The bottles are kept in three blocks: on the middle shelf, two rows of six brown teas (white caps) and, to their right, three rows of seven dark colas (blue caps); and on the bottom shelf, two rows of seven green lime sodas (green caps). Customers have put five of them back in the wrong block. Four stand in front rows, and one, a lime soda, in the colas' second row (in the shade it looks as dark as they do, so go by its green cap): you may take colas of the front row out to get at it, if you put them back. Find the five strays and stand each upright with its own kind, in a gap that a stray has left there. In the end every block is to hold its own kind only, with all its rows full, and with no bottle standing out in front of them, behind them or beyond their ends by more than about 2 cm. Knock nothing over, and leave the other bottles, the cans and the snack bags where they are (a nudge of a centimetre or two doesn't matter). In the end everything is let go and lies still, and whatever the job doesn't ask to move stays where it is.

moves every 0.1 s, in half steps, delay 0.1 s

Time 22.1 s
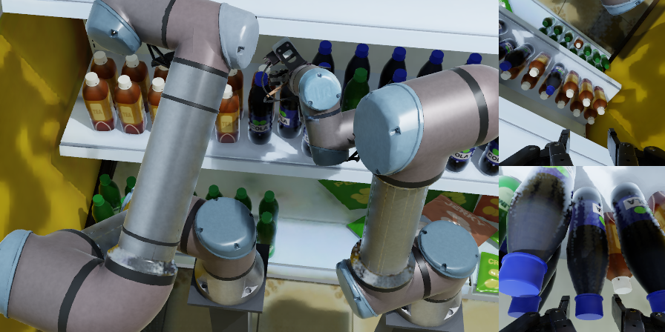C555 R524774505489564576401500486054 L450694460477588542412500453045

R522450441504500502500
R532450458508502501500
R528466479508502501500
R521478492
R514488496
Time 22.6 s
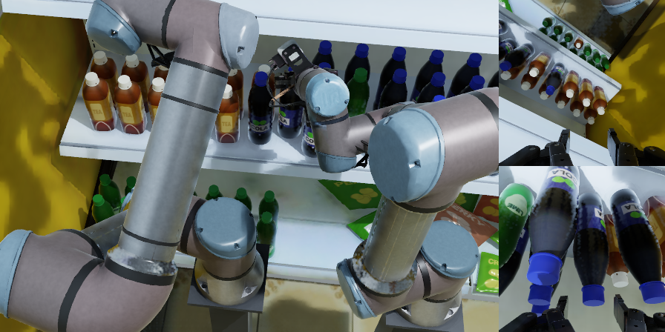C555 R527768499489561578401500486054 L450694460477588542412500453045

R508494499
R504496500
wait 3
R525500503500502500500
R582504509502510500500
R650508509506522501500
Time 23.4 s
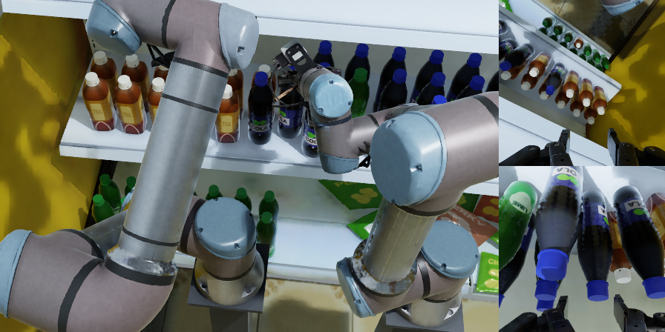C555 R529767499490561579401500487054 L450694460477588542412500453045

R708508505508532501500
R729510495510536501500
R700508488510532499500
R641506486508522499500
R585504488506514499500
